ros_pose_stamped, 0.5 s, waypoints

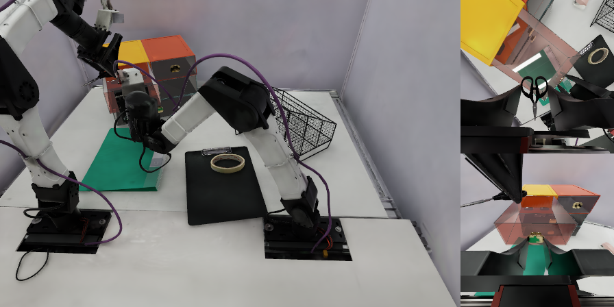R 307 183 193, 91 39 9, 39 -92 1, 35. L 353 256 275, 50 -32 -80, -51 -86 3, 58. Camera -437 -137 637, 76 3 -65, 4 -100 0
right_pose: {position: {x: 0.3071, y: 0.1827, z: 0.1934}, orientation: {x: -0.660, y: -0.139, z: -0.724, w: 0.146}}
right_gripper: {position: 0.0349}
left_pose: {position: {x: 0.3528, y: 0.2556, z: 0.2746}, orientation: {x: 0.916, y: -0.249, z: 0.299, w: 0.095}}
left_gripper: {position: 0.0584}

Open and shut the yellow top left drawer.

right_pose: {position: {x: 0.3071, y: 0.1827, z: 0.1934}, orientation: {x: -0.660, y: -0.140, z: -0.724, w: 0.146}}
right_gripper: {position: 0.0006}
left_pose: {position: {x: 0.4221, y: 0.2128, z: 0.2653}, orientation: {x: 0.889, y: -0.280, z: 0.325, w: 0.162}}
left_gripper: {position: 0.0173}
